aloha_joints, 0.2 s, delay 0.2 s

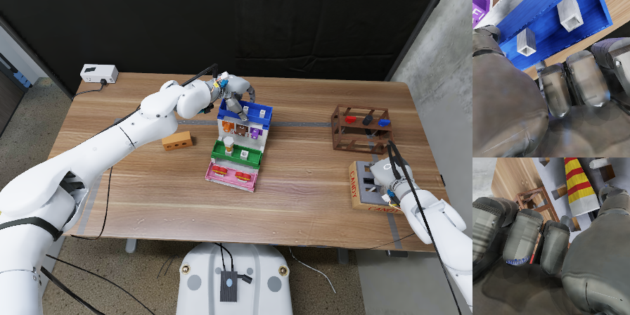R joints -87 -58 20 -117 -67 7 33, 473 -469 99, 15 -58 -80, -99 -6 -14, 50, tips -67 -136 231, -65 -197 232, -28 -145 132, -7 -147 129, 13 -153 122. L joints -13 34 78 -80 8 7 -22, 674 -33 191, -3 -18 -98, 97 -25 1, 52, tips -72 138 219, -74 203 220, -33 152 123, -12 153 120, 8 159 113. Camera 157 1 848, 46 0 -89, 1 -100 0
[-0.219, 0.596, 1.367, -1.394, 0.145, 0.128, -0.375, 0.54, -0.072, 0.138, 0.219, -0.074, 0.203, 0.220, -0.033, 0.152, 0.123, -0.012, 0.153, 0.120, 0.008, 0.159, 0.113, -1.520, -1.020, 0.340, -2.044, -1.177, 0.119, 0.573, 0.52, -0.067, -0.136, 0.231, -0.065, -0.197, 0.232, -0.028, -0.145, 0.132, -0.007, -0.147, 0.129, 0.013, -0.153, 0.122]

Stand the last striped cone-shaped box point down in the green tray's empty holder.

[-0.207, 0.591, 1.372, -1.375, 0.149, 0.115, -0.360, 0.39, -0.072, 0.138, 0.220, -0.074, 0.203, 0.220, -0.033, 0.152, 0.123, -0.012, 0.153, 0.120, 0.008, 0.159, 0.113, -1.508, -1.018, 0.313, -2.018, -1.192, 0.114, 0.548, 0.41, -0.065, -0.140, 0.231, -0.063, -0.192, 0.231, -0.028, -0.145, 0.132, -0.007, -0.147, 0.129, 0.013, -0.153, 0.122]
